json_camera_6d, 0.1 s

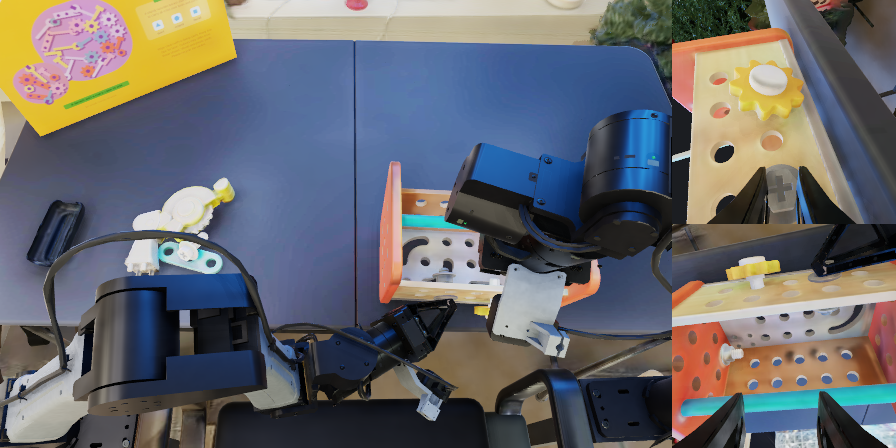R 199 35 543, 5 19 98, -98 -15 8, 43. L 148 118 652, 85 -41 34, -22 32 92, 19. Camera 670, 1 -48 -88
{"right": {"position": [0.199, 0.035, 0.543], "rotation": [-0.167, 0.970, -0.179, -0.985, -0.155, 0.080], "gripper": 0.043}, "left": {"position": [0.148, 0.118, 0.652], "rotation": [0.485, 0.856, -0.176, -0.223, 0.316, 0.922], "gripper": 0.019}}

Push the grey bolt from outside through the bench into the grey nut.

{"right": {"position": [0.199, 0.034, 0.544], "rotation": [-0.163, 0.970, -0.180, -0.985, -0.151, 0.083], "gripper": 0.043}, "left": {"position": [0.148, 0.121, 0.651], "rotation": [0.481, 0.859, -0.175, -0.223, 0.312, 0.923], "gripper": 0.000}}
